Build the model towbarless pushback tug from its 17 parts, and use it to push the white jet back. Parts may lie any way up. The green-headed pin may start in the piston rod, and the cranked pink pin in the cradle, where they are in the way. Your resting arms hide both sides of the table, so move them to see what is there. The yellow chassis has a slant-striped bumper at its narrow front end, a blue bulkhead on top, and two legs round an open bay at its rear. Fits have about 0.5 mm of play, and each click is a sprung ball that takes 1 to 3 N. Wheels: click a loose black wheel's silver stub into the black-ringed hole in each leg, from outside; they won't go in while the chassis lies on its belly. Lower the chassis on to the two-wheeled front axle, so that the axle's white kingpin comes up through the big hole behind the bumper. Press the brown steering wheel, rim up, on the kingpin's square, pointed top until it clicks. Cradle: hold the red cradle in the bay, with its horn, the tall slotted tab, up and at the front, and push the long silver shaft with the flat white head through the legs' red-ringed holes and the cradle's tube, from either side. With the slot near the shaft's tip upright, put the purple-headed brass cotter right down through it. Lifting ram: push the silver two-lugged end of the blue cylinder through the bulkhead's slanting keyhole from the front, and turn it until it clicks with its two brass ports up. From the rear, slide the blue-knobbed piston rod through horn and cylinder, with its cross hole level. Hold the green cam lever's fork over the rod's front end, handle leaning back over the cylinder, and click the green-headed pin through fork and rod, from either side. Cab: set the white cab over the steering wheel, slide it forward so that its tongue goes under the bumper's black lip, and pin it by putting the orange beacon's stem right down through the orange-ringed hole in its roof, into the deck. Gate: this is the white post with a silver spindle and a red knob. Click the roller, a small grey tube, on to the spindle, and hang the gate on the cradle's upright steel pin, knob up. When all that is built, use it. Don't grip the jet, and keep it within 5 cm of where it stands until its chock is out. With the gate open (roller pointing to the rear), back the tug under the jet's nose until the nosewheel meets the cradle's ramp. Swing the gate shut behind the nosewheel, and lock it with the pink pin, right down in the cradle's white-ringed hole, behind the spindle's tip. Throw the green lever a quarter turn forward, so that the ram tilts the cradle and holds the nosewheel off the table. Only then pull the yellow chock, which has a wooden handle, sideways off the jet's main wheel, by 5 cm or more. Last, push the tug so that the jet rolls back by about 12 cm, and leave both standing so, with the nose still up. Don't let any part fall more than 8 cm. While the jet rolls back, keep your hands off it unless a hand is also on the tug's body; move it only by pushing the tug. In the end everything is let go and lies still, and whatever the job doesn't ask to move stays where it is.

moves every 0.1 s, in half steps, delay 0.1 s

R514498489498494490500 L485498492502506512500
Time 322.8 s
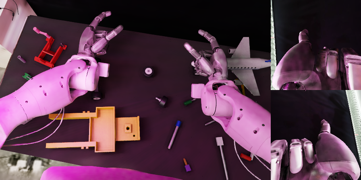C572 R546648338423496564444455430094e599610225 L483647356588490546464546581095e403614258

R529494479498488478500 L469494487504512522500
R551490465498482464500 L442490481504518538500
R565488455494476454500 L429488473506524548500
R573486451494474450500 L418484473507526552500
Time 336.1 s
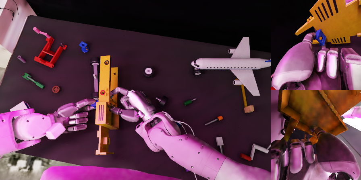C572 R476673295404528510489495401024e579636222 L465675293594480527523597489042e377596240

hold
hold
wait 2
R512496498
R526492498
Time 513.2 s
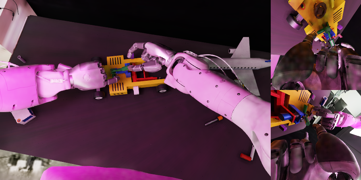C572 R495665329419557490504489401034e573600251 L475676315536585538585453526034e396586263

Le491506493
Le493506495
hold
hold
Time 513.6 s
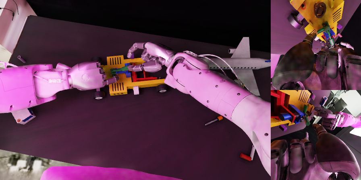C572 R495665329419557490504489401034e573600251 L475676315535585539585453526034e395586262

hold
hold
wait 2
R508496497497502494492 L479496493495490495509
R515494493494506489492 L459492485490478489509
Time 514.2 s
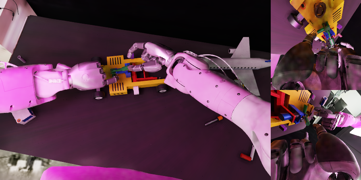C572 R495664329420559490503488401032e575598251 L474676315536585538583452529038e392586260

R534506486484514476483 L431494477481464485514
R551520479476520465487 L412498470477454482510
R557532476475522462489 L403502468476450480512
R555542477475524462495 L403506468474450478508
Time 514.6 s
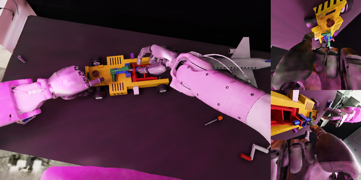C572 R505669325434574490485474405008e579591250 L457675309536586536562449560053e381586248

R551552477475522462500 L405508465474450478510
R549560478477520461500 L405510465476450480507e454508417
R532550483485514472500 L405512465476450480510e460506418
R516538489491508485500 L403516464474450480507
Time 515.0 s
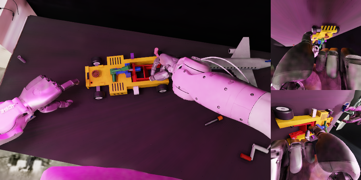C572 R515680321453587486464466413004e578587251 L437677302537587533526456586065e372586232

R507520495497504494500 L405514465474450478509
R500506498 L405516465474450478507
Re491488506 L405518465476452480509
Re489486506 L407518465476452480507
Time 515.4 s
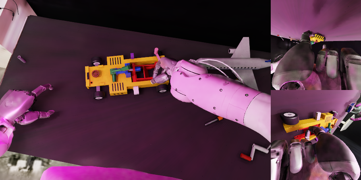C572 R516683320455588485461466414004e576588251 L417680295539587531485473595076e367585219

L407520465476452478506
L407524463476452478500
L407526465474452480500
L412528468476454480500
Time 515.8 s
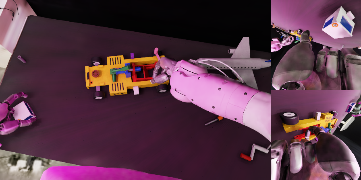C572 R516683320455588485461466414004e576587252 L396685288542586529448496585081e366583210

L435524476484466487500
L459520485488478492500
Re492490503 L481512493495490495500
Re492490503 L496502499
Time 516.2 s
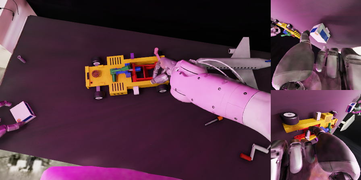C572 R516683320455588485461466414004e575586252 L386689285543585530433508574081e366583208

hold
hold
hold
hold
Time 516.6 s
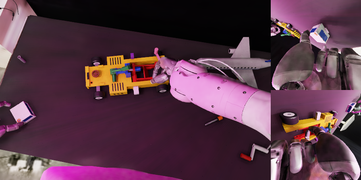C572 R516683320455588485461466414004e575585252 L386689285544585530433508574081e366583208

hold
hold
hold
L505510503
L510518509
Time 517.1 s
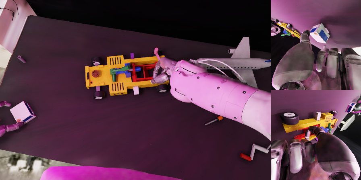C572 R516683320455588485461466414004e574585252 L386690285544585530434508574081e366583210

L516524513498500502496
L519530515
L514524510
L511514506
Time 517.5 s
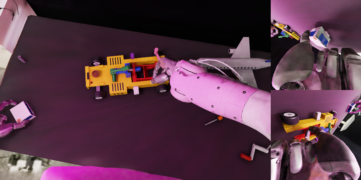C572 R516683320455588485461466414004e574585252 L389695288543585529433508574079e367585218

L505506503500500500486
L504502501500500500486
L502500500500500500460
L500500500500500500460
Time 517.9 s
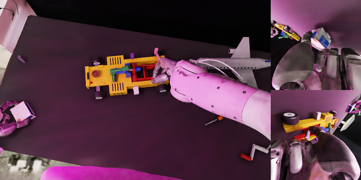C572 R516683320455588485461466414004e574585252 L390696288543585529434508574063e368586220

L498500500500500500460
L500500500500500500460
L500500500500500500460
hold
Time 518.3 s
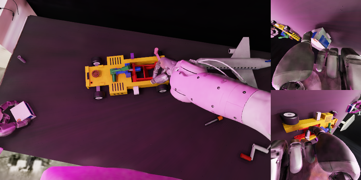C572 R516683320455588485461466414004e574586253 L390696288543585529434508574063e367585219

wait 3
R502510500 L512484510500502498490
R502518500 L524468520500504498490
R502522500 L545458539502508498490
R500524500 L563454552501512496490
R500514500 L575456558501516494490
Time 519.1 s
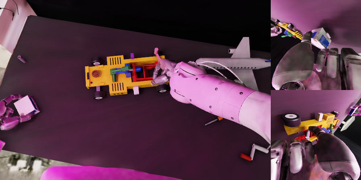C572 R516687320455588485462466414004e573588253 L402686297548584526440510579063e367585219

R500504500 L579460558499516496490
L583462557500518498490
L584464555502518498490
L587468550500518498490
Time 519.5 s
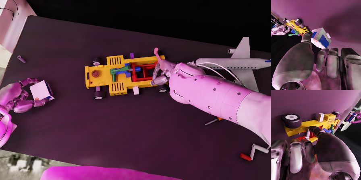C572 R516687320455588485462466414004e573588253 L417679308552583520449510586063e369584225

L589470548500518498490
L593470545500520500490
Re492494503 L594472543500520502490
Re492492503 L596476541502522502490
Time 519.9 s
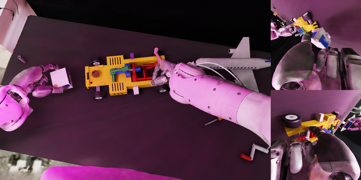C572 R516687320455588485462466414004e573588253 L436673317554583513462511592063e374584238

L597480534501522504490
L594490529501520506490
L591498525503520506490
L567516515501516504490
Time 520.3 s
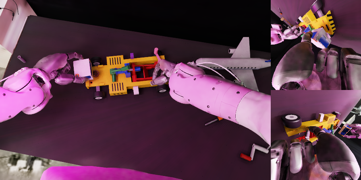C572 R516687320455588485462466414004e572587253 L456671324552585506476508597063e382584250

L544530507500510502490
L521528503
L508520501
L502510500
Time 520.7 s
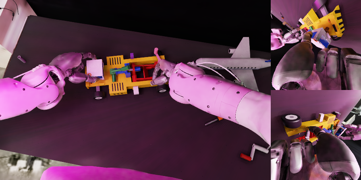C572 R516687320455588485462466414004e572587253 L462676325552586504480508598063e388586256

hold
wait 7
R502504500
R502504500
R502504500
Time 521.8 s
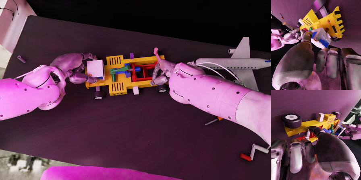C572 R515687320455588485462466414004e572587253 L462677325552586504480508598063e388586256

R502504500
R502502498
hold
R504502497
R504502499
R502502498
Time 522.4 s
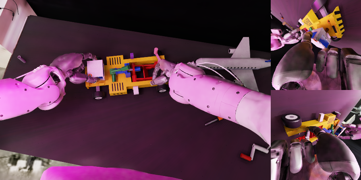C572 R516687320455588486462466414004e572587253 L462677325552586504480508598063e388587256

R502504498
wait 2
R502502498
L500508500
R502500498 L500516502500498502490
L500524502
L498530500
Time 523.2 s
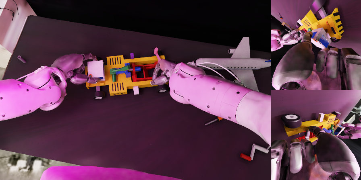C572 R516687320455588486462466414004e572587253 L462680325551586504479507598063e389588257

R500502498 L500524500
R500504498 L502516500
L500508500
hold
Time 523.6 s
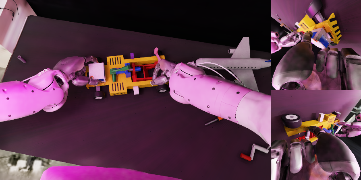C572 R516687320455588486462466414004e572587253 L462683325551586504480508598063e391590258

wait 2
R502502498
R502500498 L500502502
L500506502
R500502498 L500506500
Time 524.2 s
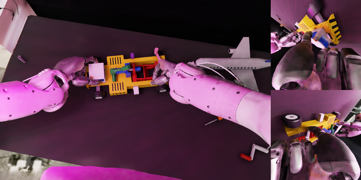C572 R516687320455588486461466414004e572587253 L462684325551586504480508598063e391590258

L500500500
hold
R500502498
hold
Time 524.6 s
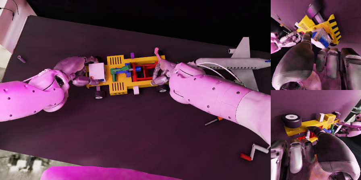C572 R516687320455588486462466414004e572587253 L462684325551586504479508598063e391590258

R500504498
hold
R500502498 L498500500
R500500498
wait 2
L492500499
L491500497
L496500499
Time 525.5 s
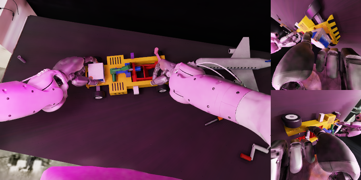C572 R516687320455588486462466414004e572587253 L461684325551586504479508598063e391590258

R502502498 L496500501
L494500499
R500502498 L494500499
R500504498
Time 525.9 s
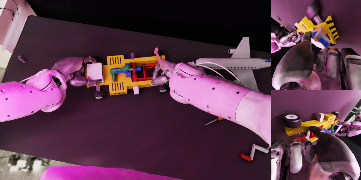C572 R516687320455588486462466414004e572587253 L460684325551586504479508598063e390590257

R500504498
hold
R502500498 L496500499
L494500499
L496500501
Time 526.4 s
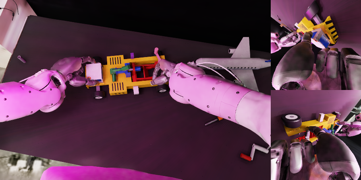C572 R516687320455588486462466414004e572587253 L459684325551586504480508598063e390590257

L500500500
hold
hold
R502504498
R502504498
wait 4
R502484498 L500500500500500500520
R502466498 L500500500500500500520
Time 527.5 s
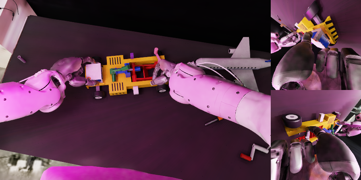C572 R516687320456588485462466414004e573585253 L459684325551586504479508598063e389590257

R519434493503494493508 L500496500500500500523
R537414482506486487508 L500492500500500500509
R564424469511478478511 L500460498
R582442456513472471508 L502428498
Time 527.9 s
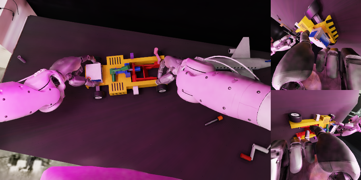C572 R526671314470594485470475408015e580571247 L459678324551586504479508598083e387586255

R591462450513468469510 L512414486481494493491
R595476448513468469507 L523414470463488488491
R596492445515468469508 L532432460455486487489
R593502448515466469506e512452465 L537454455449484486494
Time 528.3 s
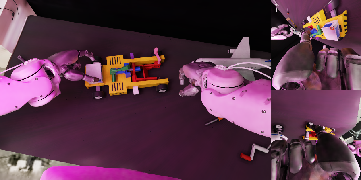C572 R544667303493599489486489402025e586560240 L463664319557581488473532591072e384581252

R592514446515466469509e506462475 L540470451445482485492
R590524446515468469506 L540482451447482485495
R586540447513470471500 L540492451447484485494
R581550452512472474500 L538500451445484485500e522486523
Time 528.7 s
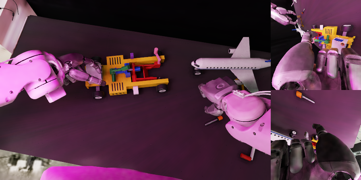C572 R564673291518598502510500400032e588555237 L472660308569564466468568566061e385579253

R570562456510474476500 L538508449445484485493e529484528
R562572461509478478500 L540512451447484485495
R540560473506486487500 L540522451447482485493
R518546485503492493500 L538530449447482485500
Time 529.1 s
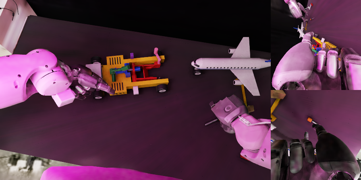C572 R577687283532594512525504403032e587561240 L480662298581539455471592527051e390580258

R505524495 L538540447447484485492e540516532
R500506500 L540548447445484485495e547518537
Re514502489 L539562453449484486492
Re518504487 L536578451451484486494
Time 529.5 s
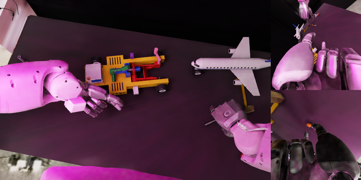C572 R578690283533593513527504404032e587565241 L488673287589511457481597485039e398586264

L525566465466490490500
L515550479483496495500e546524521
L507526491493498497500e533500517
L504502499
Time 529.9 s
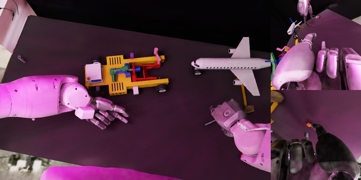C572 R578690283533594513527504404032e589565240 L491684282592499460487594468036e405594267

hold
hold
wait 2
R500510500
R502520502504500501500
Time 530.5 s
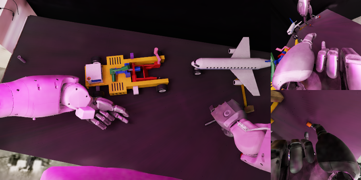C572 R578691283533593514527504404032e589567240 L491684282592499460487594469036e406593267

R505530503
R507536503504500499500
R505528503502500500494e519532491
R502516502500500500494e524522484
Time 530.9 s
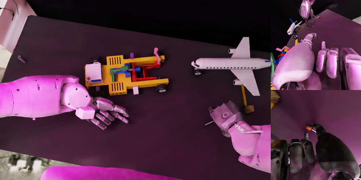C572 R579697284533593516528507404031e590572241 L491684282592499460488594469036e406593267

R502512500500500500485
R498512498500500500488
R498506498500500500481
R500502500500500502486e507504493
